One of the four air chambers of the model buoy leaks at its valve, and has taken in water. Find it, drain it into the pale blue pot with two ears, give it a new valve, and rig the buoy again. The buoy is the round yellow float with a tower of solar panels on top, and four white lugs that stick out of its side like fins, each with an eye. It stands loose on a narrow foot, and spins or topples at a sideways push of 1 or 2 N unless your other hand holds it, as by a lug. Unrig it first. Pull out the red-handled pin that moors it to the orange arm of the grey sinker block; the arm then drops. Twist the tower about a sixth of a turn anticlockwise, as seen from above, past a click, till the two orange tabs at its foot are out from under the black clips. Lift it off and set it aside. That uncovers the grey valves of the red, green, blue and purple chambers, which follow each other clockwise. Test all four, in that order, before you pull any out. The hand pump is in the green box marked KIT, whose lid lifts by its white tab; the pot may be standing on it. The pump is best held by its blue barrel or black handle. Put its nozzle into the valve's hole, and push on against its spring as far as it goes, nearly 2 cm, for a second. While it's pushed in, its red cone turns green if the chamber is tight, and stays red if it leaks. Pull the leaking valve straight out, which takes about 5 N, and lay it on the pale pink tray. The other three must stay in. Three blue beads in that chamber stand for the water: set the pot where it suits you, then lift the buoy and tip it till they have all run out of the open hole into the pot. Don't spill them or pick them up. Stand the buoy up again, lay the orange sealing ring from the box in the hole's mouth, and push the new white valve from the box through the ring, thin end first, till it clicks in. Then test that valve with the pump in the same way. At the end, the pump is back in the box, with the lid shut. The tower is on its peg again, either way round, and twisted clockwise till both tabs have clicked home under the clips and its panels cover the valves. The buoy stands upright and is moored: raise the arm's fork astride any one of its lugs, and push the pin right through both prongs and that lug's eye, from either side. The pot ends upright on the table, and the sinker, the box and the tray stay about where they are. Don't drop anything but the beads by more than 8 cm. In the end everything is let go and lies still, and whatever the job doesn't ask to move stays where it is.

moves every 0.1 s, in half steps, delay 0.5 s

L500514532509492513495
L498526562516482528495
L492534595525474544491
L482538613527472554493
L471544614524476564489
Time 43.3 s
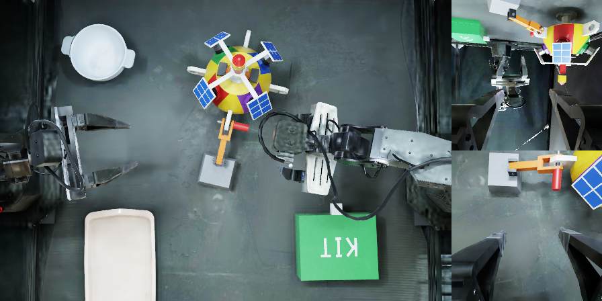C585 R525699274447585506517503599060 L462675275595529513485505599059

L461544611515478565492
L450546594506484566489
L445544583502488567493
L437544567493496568500
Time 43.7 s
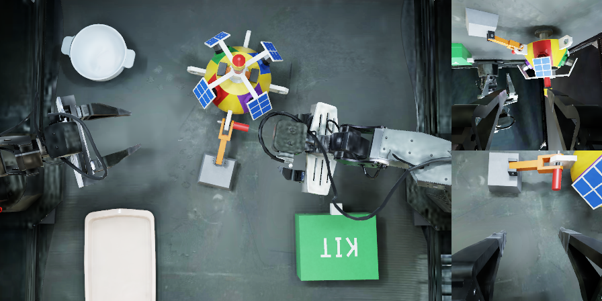C585 R525699274447585506517503599060 L461683287582549529475486596049

L433540558485500568500
L431536542477508562500
L434532530470512559500
L442522518465512548500
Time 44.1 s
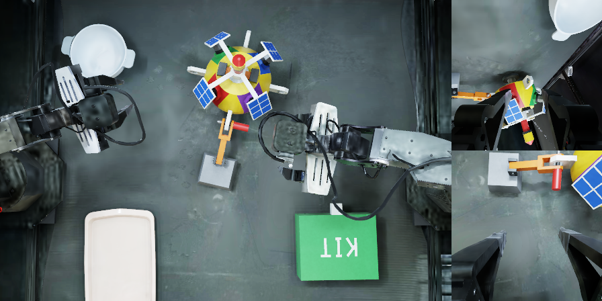C585 R525699274447585506517503599060 L455693302556574539478468592037

L452512511465512538500
L467502505472508523500
L479496505480506513500
L492492506491502504500
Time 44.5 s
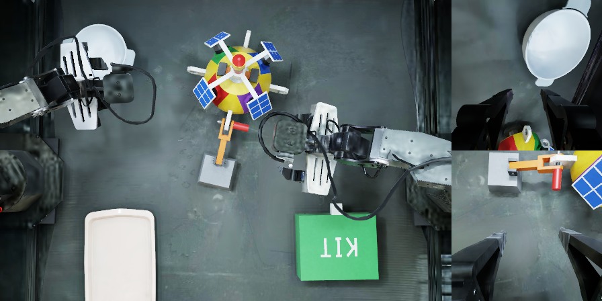C585 R525699274447585506517503599060 L442705311516595526499474596036

L497490507
L502488506
L501488509
L500488507
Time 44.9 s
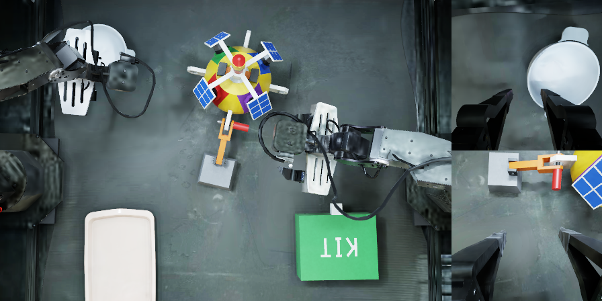C585 R525699274447585506517503599060 L435709311498600509510492599036

L500488507
L502488506
L502490503
L501494502
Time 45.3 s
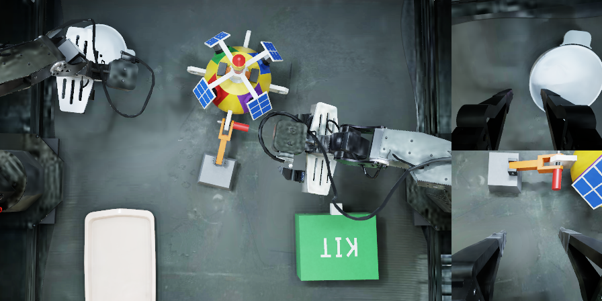C585 R525699274447585506517503599060 L435709311496600505511496599036

L501496502
hold
hold
hold
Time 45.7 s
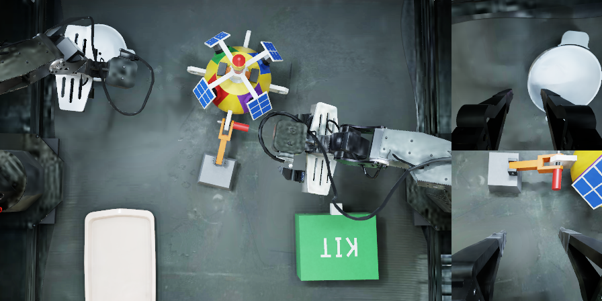C585 R525699274447585506517503599060 L435708312497600505510495599036

hold
L496518501500510500500
L492536506500520500500
L489550505498516501500
L488558501498510504500
L492552496498504504500
L494544494
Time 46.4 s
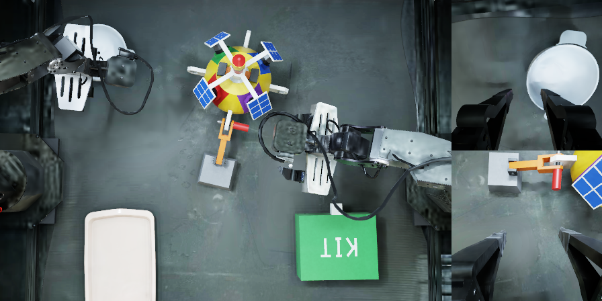C585 R525699274447585506517503599060 L435708312498600506511494599036

L494534494497500502494
L491528494495500503494
L491520494495500503480
L492516491498500504482
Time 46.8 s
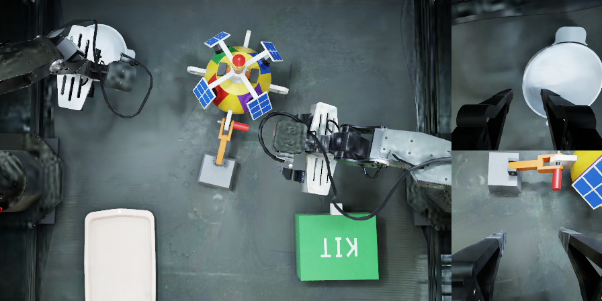C585 R525699274447585506517503599060 L435714314499600507520493598036

L492514491498500504490
L493512490
L494512492
L494510492
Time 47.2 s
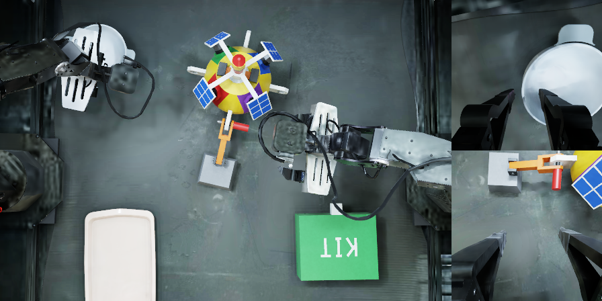C585 R525699274447585506517503599060 L435718314499600507520493598023

L498506497
L499502496498500501486
L501500497500500500486
hold
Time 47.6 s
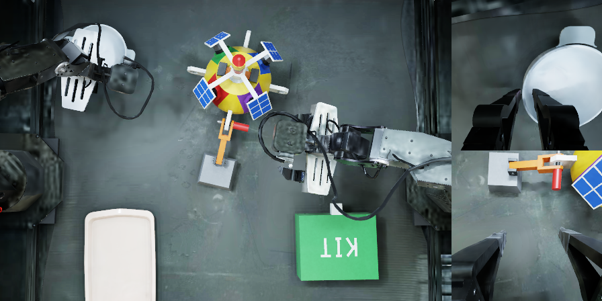C585 R525699274447585506517503599060 L434718314498600507520494598013

hold
hold
hold
L502486499
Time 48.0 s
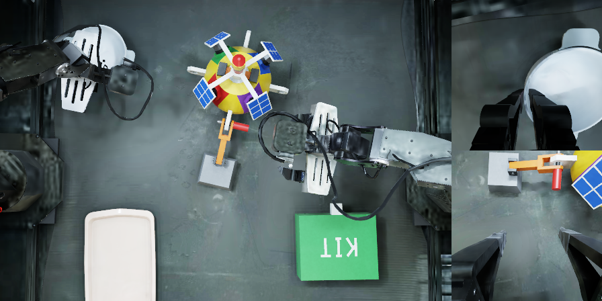C585 R525699274447585506517503599060 L434719313498600506520494598003

L500472500
L504446502
L508426509
L521412495
L534402482506502494498
L559404448505502489498
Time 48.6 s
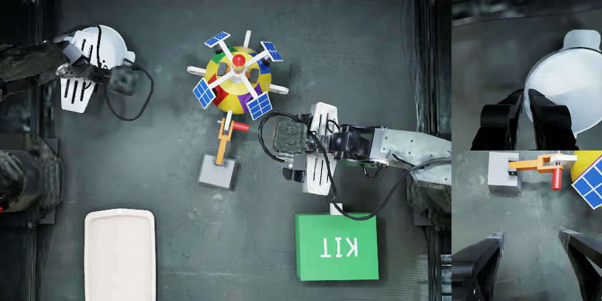C585 R525699274447585506517503599060 L433718312496600505520496598003

L577410421507500486498
L592418404504502485498
L597424401503502486498
L605434402499502488498
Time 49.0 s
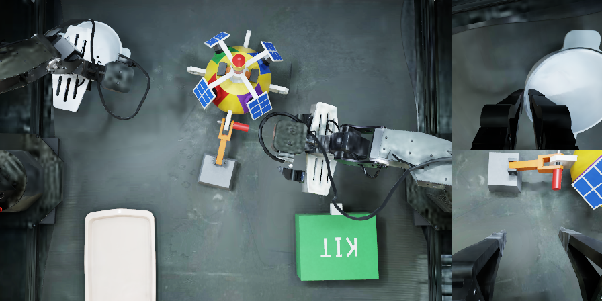C585 R525699274447585506517503599060 L434708311496600505520496598003

L611440403499502491498
L616454404498502494498
L618464403
L619478400499502498498
